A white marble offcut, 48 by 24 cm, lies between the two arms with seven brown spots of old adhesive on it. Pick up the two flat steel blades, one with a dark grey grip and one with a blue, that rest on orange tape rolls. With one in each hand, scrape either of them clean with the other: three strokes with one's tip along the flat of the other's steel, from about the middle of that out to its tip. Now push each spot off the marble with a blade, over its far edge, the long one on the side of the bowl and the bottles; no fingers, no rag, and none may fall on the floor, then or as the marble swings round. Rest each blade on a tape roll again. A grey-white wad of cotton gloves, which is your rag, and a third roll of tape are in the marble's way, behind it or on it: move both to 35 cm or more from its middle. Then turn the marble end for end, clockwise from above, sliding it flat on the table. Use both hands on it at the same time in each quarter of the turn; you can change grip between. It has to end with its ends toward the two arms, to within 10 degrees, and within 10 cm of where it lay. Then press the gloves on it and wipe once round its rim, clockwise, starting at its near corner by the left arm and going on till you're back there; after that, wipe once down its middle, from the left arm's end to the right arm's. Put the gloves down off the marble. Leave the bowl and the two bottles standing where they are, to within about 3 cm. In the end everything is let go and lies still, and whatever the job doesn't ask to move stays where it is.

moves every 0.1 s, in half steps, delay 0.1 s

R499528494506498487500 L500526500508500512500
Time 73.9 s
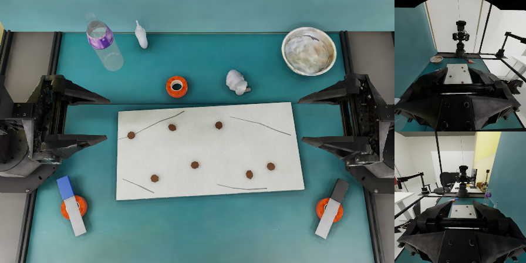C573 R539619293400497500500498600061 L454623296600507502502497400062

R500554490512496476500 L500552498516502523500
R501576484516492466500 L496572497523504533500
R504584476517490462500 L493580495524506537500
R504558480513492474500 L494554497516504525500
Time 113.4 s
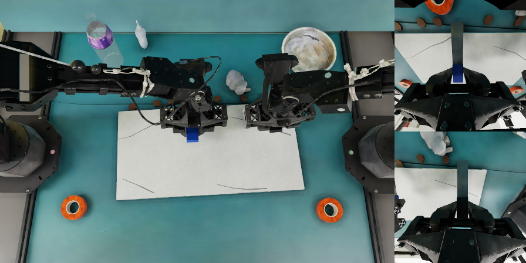C573 R541678310506600500599494509025 L491681308496599489600504505027

L508480499
L508482499
R502504500 L508482501
L508484501
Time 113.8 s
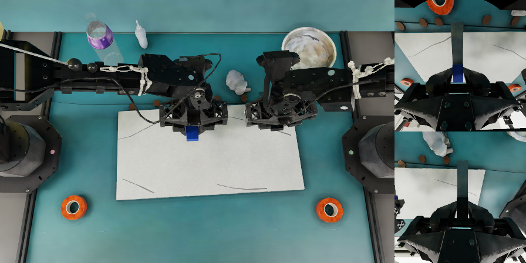C573 R541677310506600500599494509025 L491679308497599489600504505027

L508486499
L504492499
L502496498
hold
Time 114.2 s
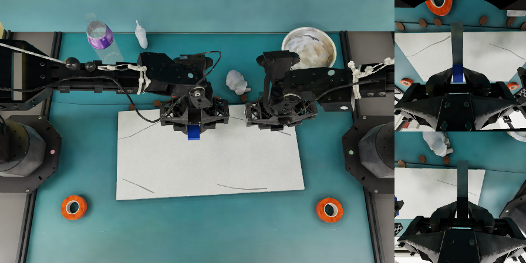C573 R541677310506600500599494509025 L492677308498599489600502505027

hold
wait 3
R501500470 L501500470
R503502440500500502490 L504500442496500497490
R505502430 L504502434
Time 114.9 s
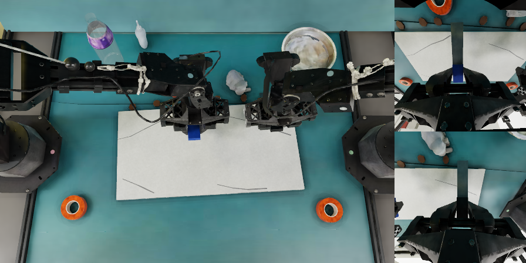C573 R541677309506600500600494508025 L492677306499599489600501506027

R508502422 L501506425496502499490
R511502419 L498508422496500501490
R510502410500498502490 L496508418496500501490
R512502435 L495510440
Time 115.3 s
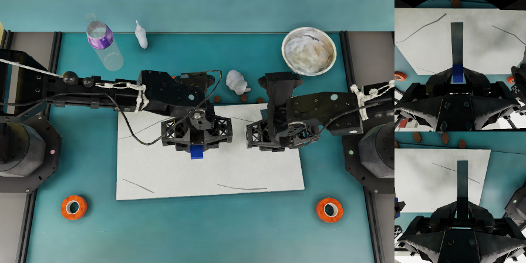C573 R541677296505600500600495508025 L494676294501599487600500506027

R513502437 L495508438496502499490
R515504429 L496510432494500499490
R514504413498500500490 L498508422
R512504435 L495508440
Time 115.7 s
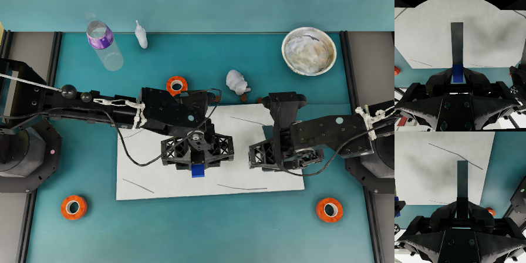C573 R541677284504600500600496507025 L494676283503599485600498507027

R511504437 L495508436496502501490
R510504431 L500510433496500499490
R508502412500498502490 L502510423496498499490
R508502434 L499510439
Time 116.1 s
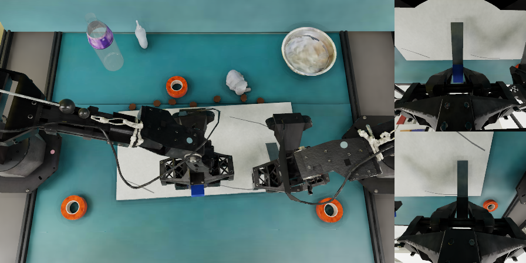C573 R543678273505600500600495507025 L494676272504598483600497507027

R505502436 L499512437496502501490
R505502430 L503516436496500501490
R507502414 L502520423496498501490
R507500436 L500520441
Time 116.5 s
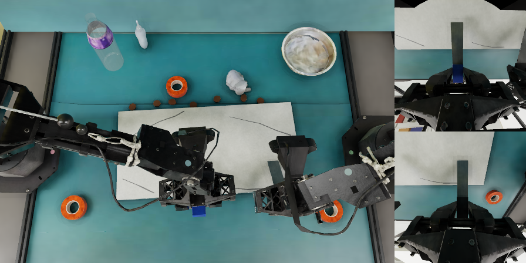C573 R543678261504600500600496507025 L495675261506598481600496508027

R506512444500500502490 L499532447498502502490
R506524444 L500544453
R504534464 L500556480
R504536491 L496554499
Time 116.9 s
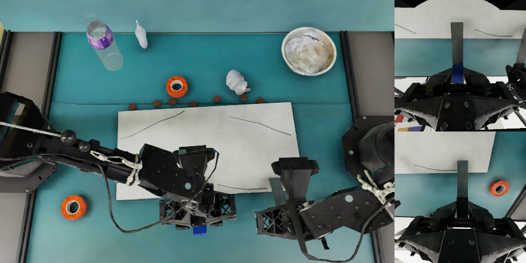C573 R544681251503600500600497506025 L496677253507598479600494508027

R503524519 L494544519
R506514536 L490534535
R507506550 L491528549
R506502556 L490522555
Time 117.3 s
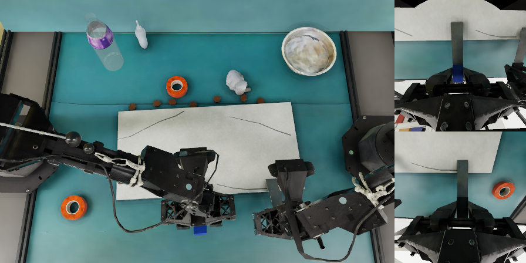C573 R543684253502600500600498507025 L496681254507597479600494507027

R504500568 L490516565
R502500578 L489510575
R503500584 L489508583
R503500584 L489508583
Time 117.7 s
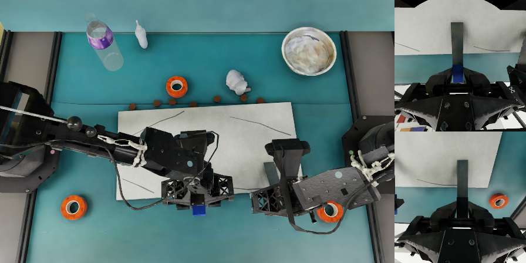C573 R542684265502600500600498507025 L495682265506598479600495507027

R505500584 L489508583
R506500582 L488510579
R506502582 L487510583
R506504580 L485510581
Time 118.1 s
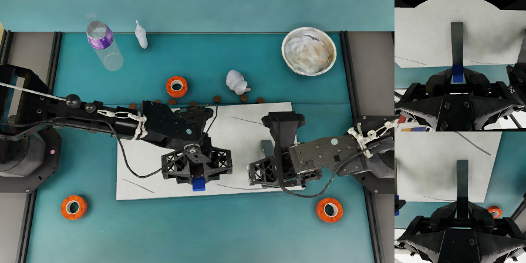C573 R541684280502600500600498507025 L495682279507598479600495507027

R504502580 L485508583
R506500580 L485510581
R506502580 L486510579
R506502580 L486508577
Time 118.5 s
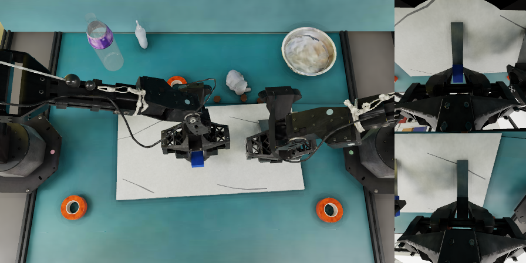C573 R541684294502600500600498507025 L494682293507598479600494507027

R504502566 L487510563
R501502553 L491508549
R499498540 L493506537
R498496534 L496504534
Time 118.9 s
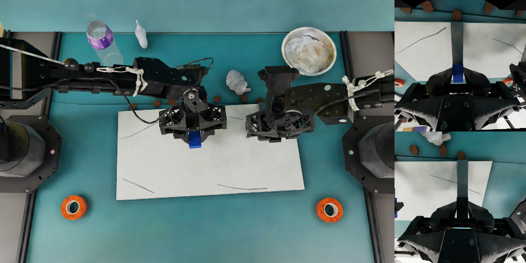C573 R541684306503600500600497507025 L493682304507598479600495508027

R500472522 L496482522
R500448512 L495462515
R512460480506502501490 L471472491504500503490
R527484454510504502490 L451490469508498501490
